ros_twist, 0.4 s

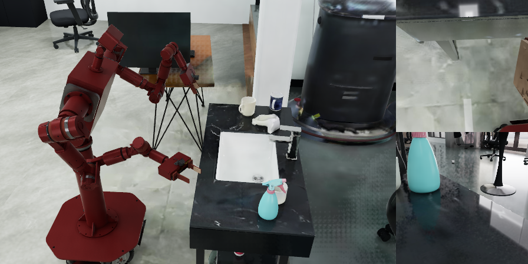R 632 -351 107, 82 -57 0, -57 -82 0, 74. L 593 377 143, 45 -4 -89, -9 -100 -1, 57. Base. Camera 735 -1601 1193, -5 82 -56, 100 6 0

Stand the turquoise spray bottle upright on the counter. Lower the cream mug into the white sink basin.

right_twist: {linear: {x: 0.000, y: 0.000, z: 0.000}, angular: {x: 0.00, y: 0.00, z: 0.00}}
right_gripper: {position: 0.074}
left_twist: {linear: {x: 0.000, y: 0.000, z: 0.000}, angular: {x: 0.00, y: 0.00, z: 0.00}}
left_gripper: {position: 0.056}
cmd_vel: {linear: {x: 0.051, y: -0.004}, angular: {z: -0.004}}
